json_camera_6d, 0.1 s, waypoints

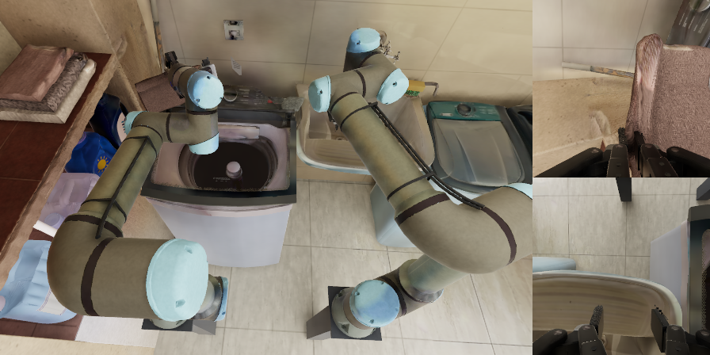R 264 -172 971, 7 53 85, -100 0 8, 51. L -292 -320 880, -51 -41 75, 17 81 56, 10. Camera 1059, 2 -52 -85
{"right": {"position": [0.264, -0.172, 0.971], "rotation": [-0.046, 0.849, -0.527, -0.996, -0.001, 0.085], "gripper": 0.051}, "left": {"position": [-0.292, -0.320, 0.880], "rotation": [0.841, -0.415, 0.348, 0.169, 0.812, 0.559], "gripper": 0.010}}

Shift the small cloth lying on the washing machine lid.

{"right": {"position": [0.264, -0.172, 0.971], "rotation": [-0.047, 0.848, -0.528, -0.996, -0.002, 0.085], "gripper": 0.050}, "left": {"position": [-0.350, -0.339, 0.760], "rotation": [0.730, -0.554, 0.401, 0.203, 0.735, 0.646], "gripper": 0.000}}
